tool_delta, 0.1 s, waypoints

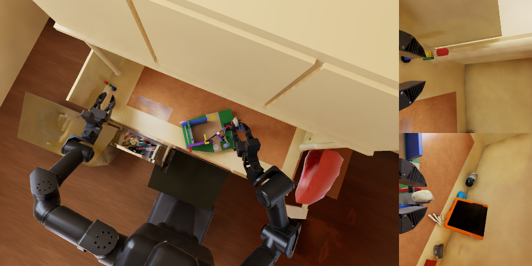R 182 889 132, -16 50 85, 98 0 18, 31. L -485 1034 322, 26 23 94, 95 10 -29, 37. Camera 1126, 0 99 12, 100 0 0

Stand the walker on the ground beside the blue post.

R501500500500500500501 L498497500499500501499
